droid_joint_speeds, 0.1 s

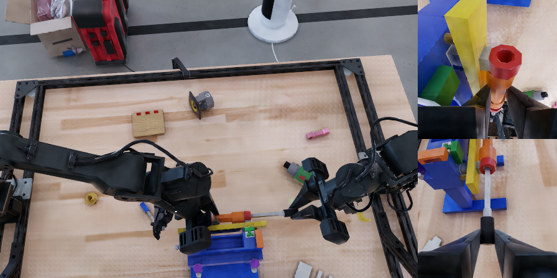R joints 22 50 24 -18 7 -157, -79 -201 120, -15 71 -69, 98 1 -20, 16. L joints -8 109 80 -23 5 166, -79 -30 128, -16 -59 -79, 98 1 -20, 16. Camera -271 -10 904, 44 -3 -90, -8 -100 -1

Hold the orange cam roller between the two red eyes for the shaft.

[-0.16, 0.35, 0.12, 0.25, -0.12, -0.11, 0.83, 0.00, 0.00, 0.00, 0.00, 0.00, 0.00, 1.00]
